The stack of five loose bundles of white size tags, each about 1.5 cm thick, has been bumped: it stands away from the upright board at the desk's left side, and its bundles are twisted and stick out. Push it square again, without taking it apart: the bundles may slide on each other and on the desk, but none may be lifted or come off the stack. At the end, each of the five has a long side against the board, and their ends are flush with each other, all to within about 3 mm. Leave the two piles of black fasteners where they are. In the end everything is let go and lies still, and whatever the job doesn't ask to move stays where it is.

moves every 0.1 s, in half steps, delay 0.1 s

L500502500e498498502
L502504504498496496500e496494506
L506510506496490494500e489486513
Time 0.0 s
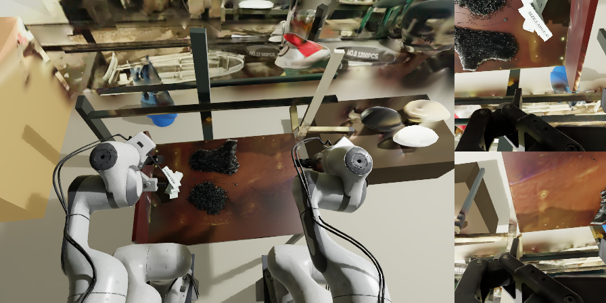C559 R582712367498590544400497501088e567663219 L429710369500589545400501500088e443663221

L507516513493482487500e480476523
L513522519489476483500e472466534
L516528525485470481500e463456548
L522532532483466479500e454448559
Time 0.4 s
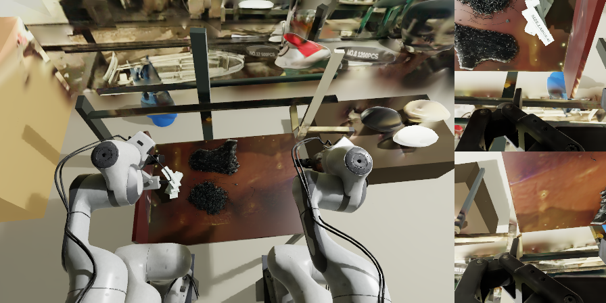C559 R582712367498590544400497501088e567663219 L430713369501591542401506491088e442661223

L521534540482460477500e449442571
L521538544479456479500e448438583
L521542548477452478500e450436593
L521546550475448482500e453436601
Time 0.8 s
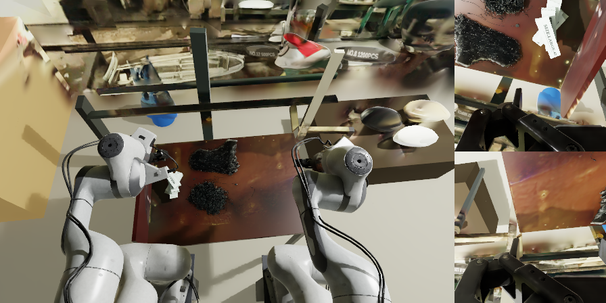C559 R582712367498590544400497501088e567663219 L433720372505594534406515470088e437655230

L521550550475444484500e459438609
L521554550475442488500e464440614
L521556550475440490500e472446616
L519558547476440494500e478450619
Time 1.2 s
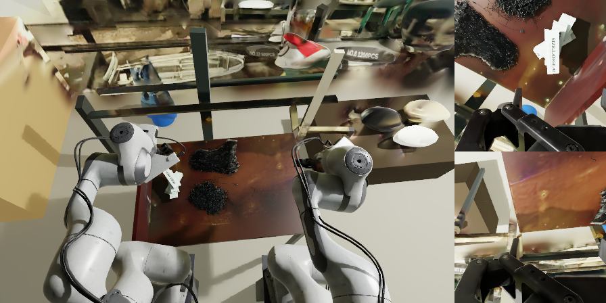C559 R582712367498590544400497501088e567663219 L437729376505597523419518444088e432647243

L517558547476442496500e486456617
L515558545478442501500e492462616
L513556543480444503500e498468612
L511554543483446507500e503474604
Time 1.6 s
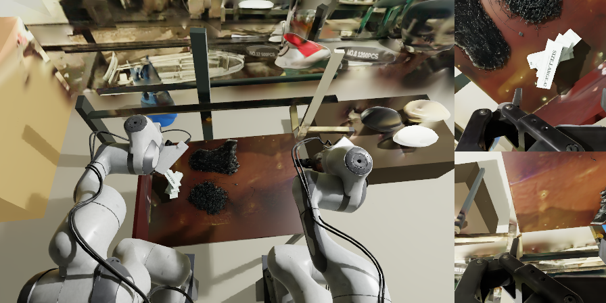C559 R582712367498590544400497501088e567663219 L440739379504599511440511421088e430642257

L509550539485452509500e507478597
L508544537489456509500e510484587
L506536534491462509500e511488577
L504528530493468510500e510492563
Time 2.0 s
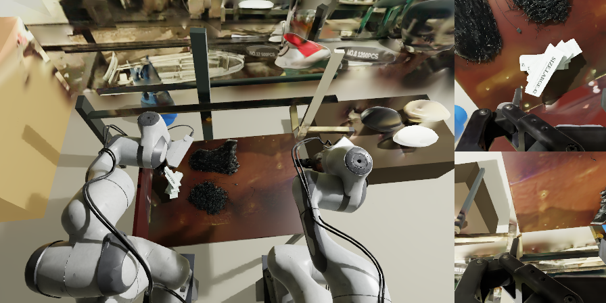C559 R582712367498590544400497501088e567663219 L442748382499600502461502408088e431639269

L502520528497474508500e509494551
L500510524499482508500e506496536
L499502522502490506500e503498522
L499496518502494504500
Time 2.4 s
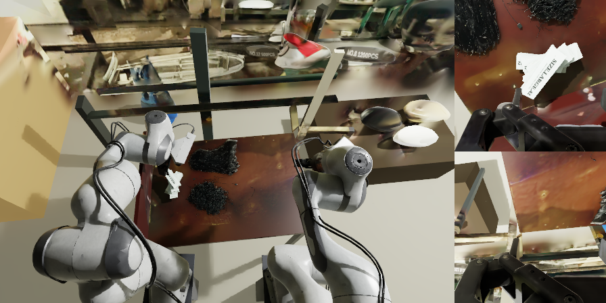C559 R582712367498590544400497501088e567663219 L442752384496600498472497404088e433638276

L499492518
L499492516
L499492514
L499494512
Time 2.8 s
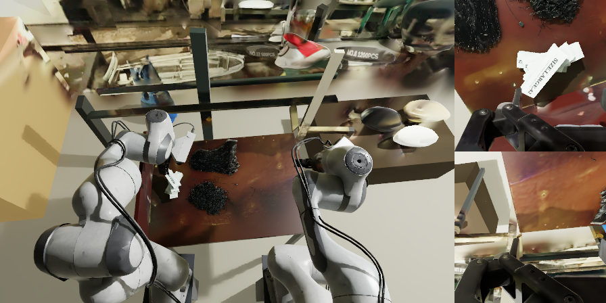C559 R582712367498590544400497501088e567663219 L442752385496600499474497403088e433638277

L499496508
hold
hold
hold
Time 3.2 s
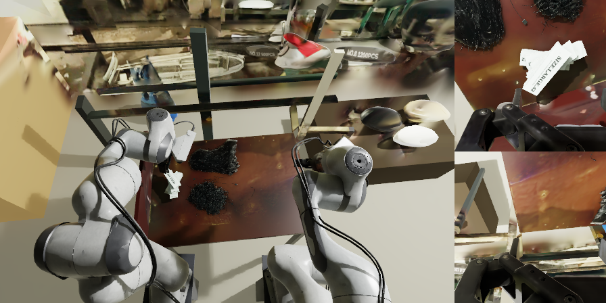C559 R582712367498590544400497501088e567663219 L442751386495600499475498403088e433638278

hold
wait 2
R477510516496498502460 L504512498500492502460
R454520533490496505460 L508522499500482502460
R433530550485494507460 L512532499500474504460
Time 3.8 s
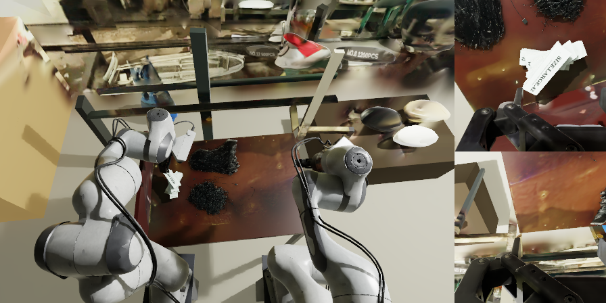C559 R581713367498590544400497501080e567662220 L442751386494600499477498403080e433637278

R438524550487496507460 L512530499502478502460
R436520558485496509460 L516534499502478504463
R434518562483498509460 L516538497502476504472
R425520567483496511460 L518540495502472504482
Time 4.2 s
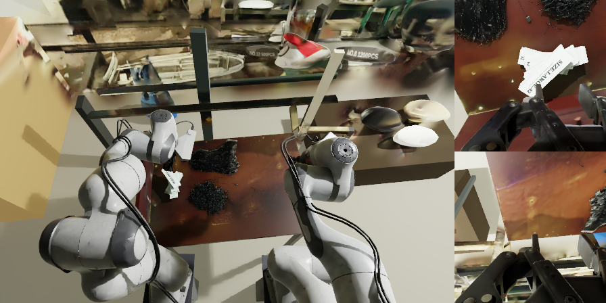C559 R573718372494592538400495498044e570656228 L443755386493600498489497401041e435637281

R438514558485498509463 L514534495502478502492
R436518562485498509472 L512536495502478502500
R432520564485498509482 L512536495502474502500
R423522569483496509490 L515540493502470504500
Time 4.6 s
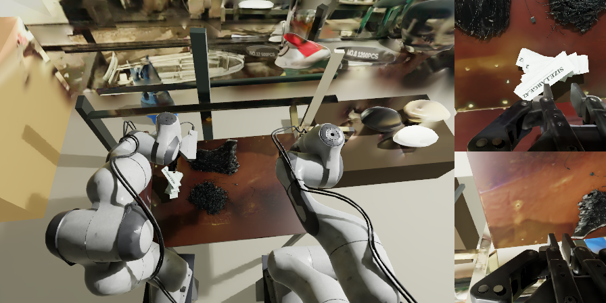C559 R564722379490595530401491496007e572647239 L445760387491600497502497400027e437637285

R436516558487498507500 L513534493502478502500
R434518562485498507500 L512536495500478502500
R430520563485498509500 L512536495502474502500
R421522567483496511498 L512540495502470502500
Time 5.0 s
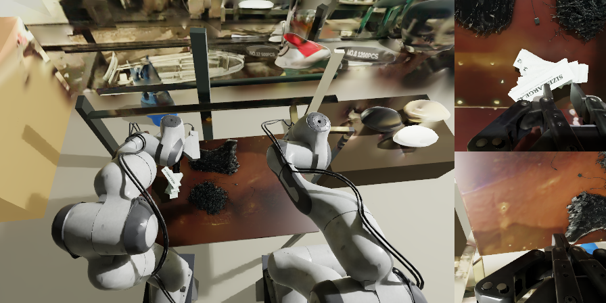C559 R555726385486596523401487494002e572642252 L447764386490599496514497401027e439637288

R436518558487498509498 L512532495502476502500
R434520560485498509498 L512534495500476502500
R430522561485498509498 L512536495500474502500
R421522565483496509498 L514540495502470502500
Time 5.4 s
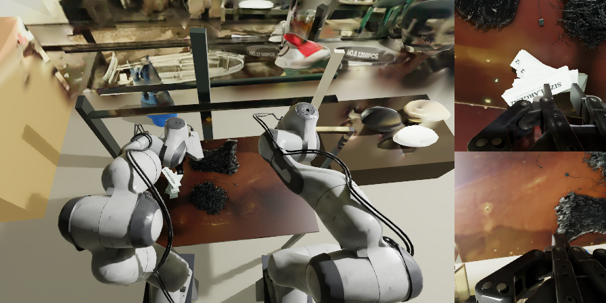C559 R546730392482597517402483493002e571638266 L448769386488599494527498404027e441637292

R434518554485498507498 L512534497502476500500
R432520556483498509498 L512536497502476500500
R428520555481498509498 L510536495500472500500
R420522559479496511498 L512540495500470500500
